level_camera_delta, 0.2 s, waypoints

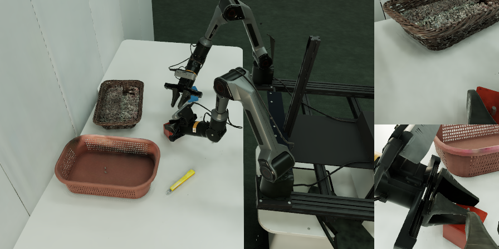R -36 850 1019, -37 39 -84, -91 1 41, 22. L -62 907 961, -77 36 52, 56 1 83, 26. Camera 968, 1 69 73, 100 -1 0

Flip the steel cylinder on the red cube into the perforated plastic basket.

R500500500500500500501 L500500500500500500495
